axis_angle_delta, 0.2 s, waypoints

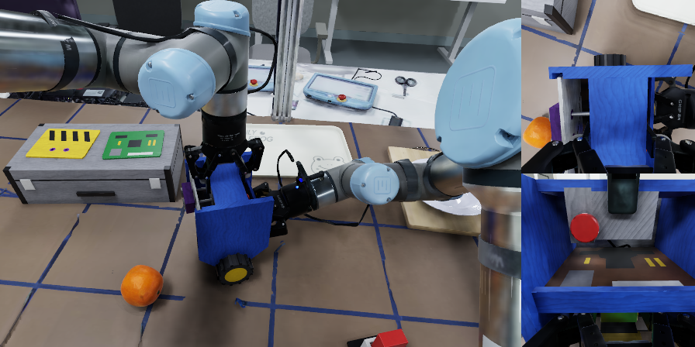R 461 89 77, -34 91 -25, 94 35 1, 56. L 453 110 189, -1 1 -100, 33 -94 -2, 61. Camera -30 24 642, 76 3 -65, 7 -100 4

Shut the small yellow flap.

right position: 0.4 -1.0 0.0; gripper: 5.6
left position: 0.0 0.0 0.0; gripper: 2.1
